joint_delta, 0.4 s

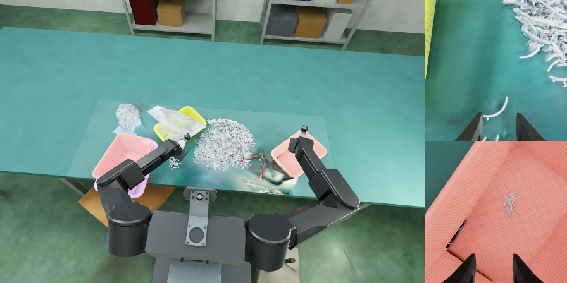R joints -53 54 65 -77 -77 -32 55, 525 -443 131, 38 -11 -92, -23 -97 2, 29. L joints 40 -31 -59 81 50 4 -63, 494 151 39, 29 -20 -93, -59 -81 -1, 26. Camera -134 -37 1229, 52 2 -85, 8 -100 2

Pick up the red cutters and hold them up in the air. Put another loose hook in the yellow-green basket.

R563507486312503283459501 L497501499497500500499501
